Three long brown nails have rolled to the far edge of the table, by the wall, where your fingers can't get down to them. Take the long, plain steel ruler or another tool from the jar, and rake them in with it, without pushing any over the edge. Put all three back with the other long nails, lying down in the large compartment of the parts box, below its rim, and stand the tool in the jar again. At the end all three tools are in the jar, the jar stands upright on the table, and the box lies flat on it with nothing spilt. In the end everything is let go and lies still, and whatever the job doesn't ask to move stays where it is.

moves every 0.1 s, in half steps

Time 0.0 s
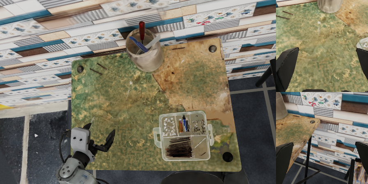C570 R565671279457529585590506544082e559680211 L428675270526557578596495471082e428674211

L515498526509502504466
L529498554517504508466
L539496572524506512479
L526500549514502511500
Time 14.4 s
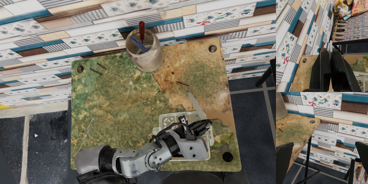C570 R565671280457529585590506544082e559680211 L508662269581535546523553419002e428648245

L490482535493498496499
L486468542
L486436542
L487406538500494498499
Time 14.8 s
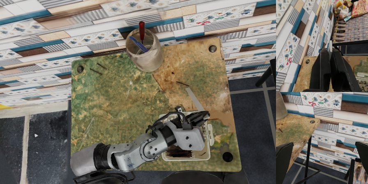C570 R565671280457529585590506544082e559680211 L507654274582536545522553418002e428644245

L490432526498494498499
L490474518494494499499
L493498513494494499499
L493496513
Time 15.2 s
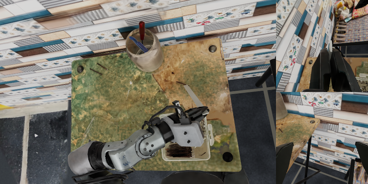C570 R565671280457529585590506544082e559680211 L507649275581538544522551417002e429640246

L495494513
L495494513
L495496511
L498498508
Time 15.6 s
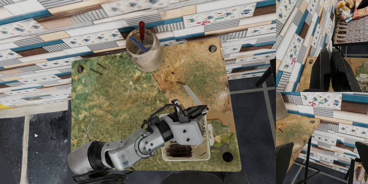C570 R565671280457529585590506544082e559680211 L506649276581537545524550417002e429640246

L499498504
hold
hold
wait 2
L490510498504512501499
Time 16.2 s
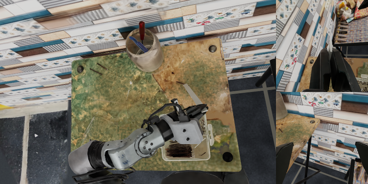C570 R565671280457529585590506544082e559680211 L506649276581537545524550417002e428640245

L483518494505524503499
L475514492511536505499
L476504488515544505499
L463502492515544505499
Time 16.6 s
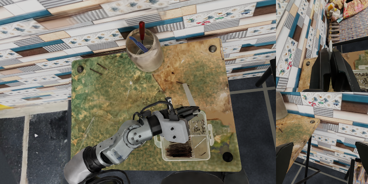C570 R565671280457529585590506544082e559680211 L500653276587539530507552415002e424644239

L455498490514544503499
L443494489515544499499
L437490490513544495499
L432496491512542492499
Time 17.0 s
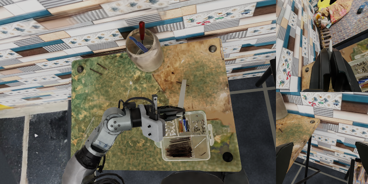C570 R565671280457529585590506544082e559680211 L490654275593537510486556418002e422647234

L436498492512536492499
L444502494510530494499
L456506494509524496499
L468510495505520495499
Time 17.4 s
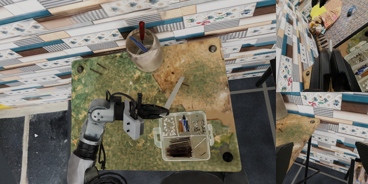C570 R565671280457529585590506544082e559680211 L481656275594534496475560424002e423651235

L477510495503516495499
L482508496503514495499
L485506495503512497499
L487504495501510496499
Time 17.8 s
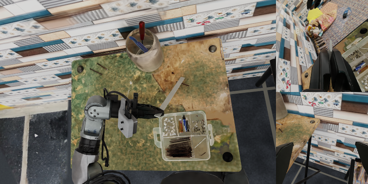C570 R565671280457529585590506544082e559680211 L477658275594533490471562427002e424654237

L489500495501508496499
L491500496503508497499
L491500494503508497499e499490504
L493498494503508497499e499486504
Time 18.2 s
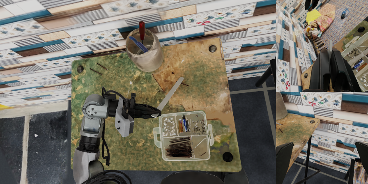C570 R565671280457529585590506544082e559680211 L475659275594533488469563429002e424654237

L497496493501506496499
L501498494499504496499
L501494494
L501494496
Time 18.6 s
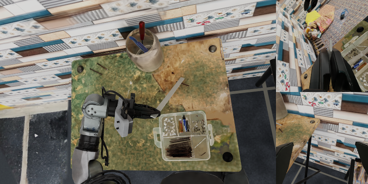C570 R565671280457529585590506544082e559680211 L475660275594532487468563429002e424653237

L503494497
L503496497
L503496497
hold
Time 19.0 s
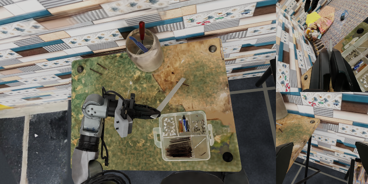C570 R565671280457529585590506544082e559680211 L475659275594531486468563429002e424653237

hold
hold
hold
L496522499
L492544498
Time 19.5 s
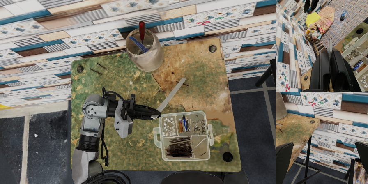C570 R565671280457529585590506544082e559680211 L475661274594531486469563429002e424654237

L493552496
L493546494
L492532488
L492524482e489488483
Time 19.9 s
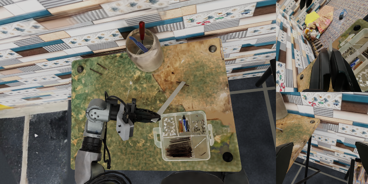C570 R565671280457529585590506544082e559680211 L474667273594531486469564430002e424656235

L491516477e486478480
L490512473
L489506467493502503499
L486502462491500504499
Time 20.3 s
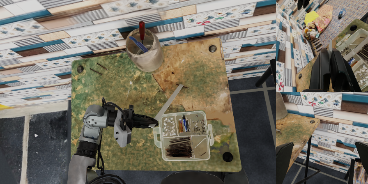C570 R565671280457529585590506544082e559680211 L471668269594532487468564430002e422652232

L483500457491500504499
L484498453491502504499
L484498460491502504499
L487500466493502503499
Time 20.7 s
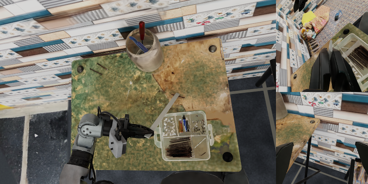C570 R565671280457529585590506544082e559680211 L469666262593533486468561428002e419647226

L498496491
L506490512
L512476527
L511470531
